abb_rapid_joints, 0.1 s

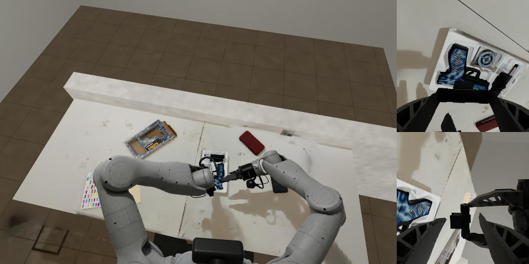R joints -3 -50 -40 -71 -73 -39 -65, 372 -54 143, -30 88 -36, -29 27 92, 51. L joints -26 -65 43 -119 68 -33 -23, 375 7 139, 31 -21 -93, 90 38 21, 63. Camera 77 49 1173, 48 3 -88, 8 -100 1
T_ROB_R: MoveAbsJ [-2.8,-49.7,-39.8,-71.0,-73.0,-39.0,-65.2], vmax, fine, tool0;
T_ROB_R: g_MoveTo 50.9;
T_ROB_L: MoveAbsJ [-25.9,-65.4,42.8,-118.8,68.5,-33.1,-23.3], vmax, fine, tool0;
T_ROB_L: g_MoveTo 63.3;

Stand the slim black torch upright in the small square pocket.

T_ROB_R: MoveAbsJ [0.7,-47.4,-40.8,-73.9,-72.5,-42.7,-61.0], vmax, fine, tool0;
T_ROB_R: g_MoveTo 51.6;
T_ROB_L: MoveAbsJ [-25.0,-66.7,43.3,-114.3,70.8,-34.6,-18.8], vmax, fine, tool0;
T_ROB_L: g_MoveTo 22.7;
